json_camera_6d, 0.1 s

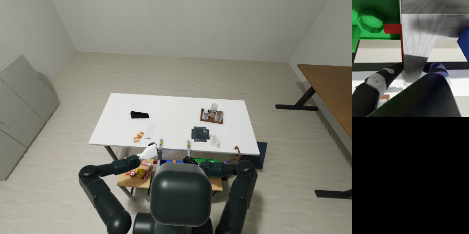R 96 338 1178, -3 2 100, -100 -5 -3, 20, tips 7 77 187, 23 119 186, 7 87 132, -14 98 127, -34 112 121. L -161 242 1170, 9 0 100, 93 -36 -8, 40, tips 10 97 186, 0 141 196, 15 94 146, 37 102 140, 57 114 132. Camera 1134, 2 -62 -78
{"right": {"position": [0.096, 0.338, 1.178], "rotation": [-0.049, 0.999, -0.018, -0.998, -0.049, -0.033], "gripper": 0.020, "thumb": [0.007, 0.077, 0.187], "index": [0.023, 0.119, 0.186], "middle": [0.007, 0.087, 0.132], "ring": [-0.014, 0.098, 0.127], "little": [-0.034, 0.112, 0.121]}, "left": {"position": [-0.161, 0.242, 1.170], "rotation": [-0.357, -0.933, 0.034, 0.930, -0.359, -0.084], "gripper": 0.040, "thumb": [0.010, 0.097, 0.186], "index": [0.000, 0.141, 0.196], "middle": [0.015, 0.094, 0.146], "ring": [0.037, 0.102, 0.140], "little": [0.057, 0.114, 0.132]}}

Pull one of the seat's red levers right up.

{"right": {"position": [0.097, 0.334, 1.177], "rotation": [-0.059, 0.998, -0.001, -0.998, -0.059, -0.031], "gripper": 0.000, "thumb": [0.007, 0.077, 0.187], "index": [0.023, 0.118, 0.186], "middle": [0.007, 0.087, 0.132], "ring": [-0.014, 0.098, 0.127], "little": [-0.034, 0.112, 0.121]}, "left": {"position": [-0.179, 0.269, 1.187], "rotation": [-0.500, -0.859, 0.108, 0.861, -0.507, -0.045], "gripper": 0.046, "thumb": [0.010, 0.097, 0.185], "index": [0.000, 0.141, 0.196], "middle": [0.015, 0.094, 0.146], "ring": [0.037, 0.102, 0.140], "little": [0.057, 0.114, 0.132]}}
